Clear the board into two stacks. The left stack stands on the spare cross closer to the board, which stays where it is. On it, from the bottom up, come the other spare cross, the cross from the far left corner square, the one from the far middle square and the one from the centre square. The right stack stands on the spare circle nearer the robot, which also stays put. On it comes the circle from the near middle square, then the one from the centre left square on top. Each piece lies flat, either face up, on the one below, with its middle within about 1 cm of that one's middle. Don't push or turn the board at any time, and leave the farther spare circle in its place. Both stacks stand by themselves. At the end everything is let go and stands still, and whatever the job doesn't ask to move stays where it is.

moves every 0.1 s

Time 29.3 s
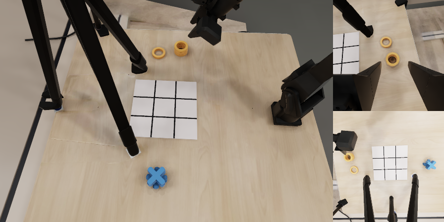C563 R517611372444582511519500598049

hold
hold
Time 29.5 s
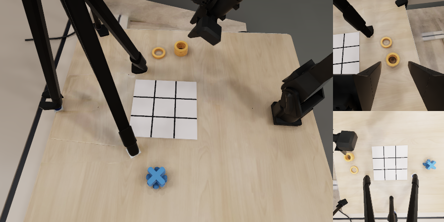C563 R517611372444582511518500598049

hold
hold
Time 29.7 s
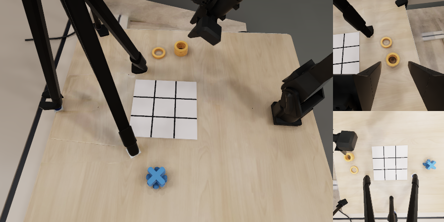C563 R517611372444582511518500598049

hold
hold
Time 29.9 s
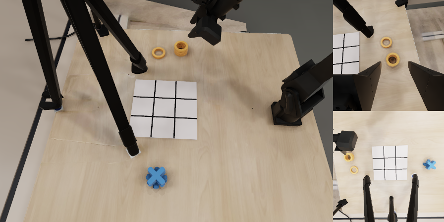C563 R517611372444582511518500598049

hold
hold
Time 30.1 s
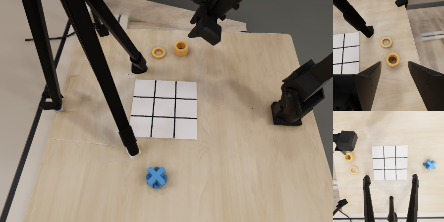C563 R517611372444582511518500598049

hold
hold
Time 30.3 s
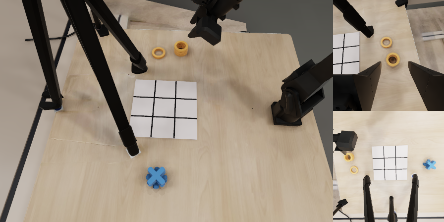C563 R517611372444582511518500598049

hold
hold
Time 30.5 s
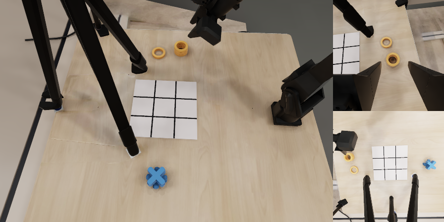C563 R517611372444582511518500598049

done
